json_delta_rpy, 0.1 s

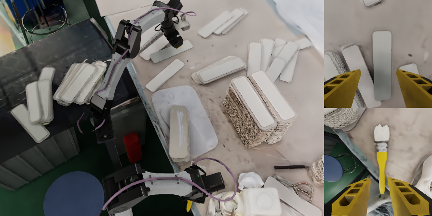R 278 -193 47, 9 22 -97, 85 -52 -3, 35. L 427 557 75, 29 11 -95, 23 -97 -4, 75. Camera 83 -496 1225, 13 50 -85, 97 -26 0

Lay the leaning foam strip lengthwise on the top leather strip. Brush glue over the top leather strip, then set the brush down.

{"right": {"position": {"x": 0.3, "y": 0.4, "z": -3.3}, "rotation": {"roll": 0.0, "pitch": -0.1, "yaw": 0.1}, "grip": 0.36}, "left": {"position": {"x": 1.4, "y": -1.0, "z": -7.6}, "rotation": {"roll": -0.2, "pitch": 0.4, "yaw": 0.0}, "grip": 0.79}}
